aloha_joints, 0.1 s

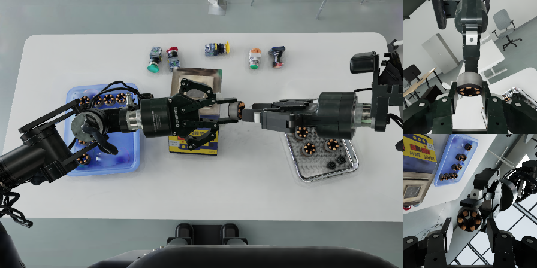R joints 103 -63 -22 108 -41 26 19, 326 -76 350, 20 87 -45, -51 49 71, 45. L joints -52 34 -23 -93 -41 -24 23, 336 -37 331, 12 -99 -1, -84 -10 -54, 34. Camera 135 1 859, 28 3 -96, 2 -100 -3
[-0.902, 0.589, -0.404, -1.631, -0.712, -0.423, 0.398, 0.39, 1.803, -1.098, -0.384, 1.883, -0.724, 0.455, 0.339, 0.52]

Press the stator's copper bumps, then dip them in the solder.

[-0.902, 0.589, -0.404, -1.631, -0.712, -0.423, 0.398, 0.25, 1.815, -1.099, -0.384, 1.868, -0.721, 0.481, 0.338, 0.01]
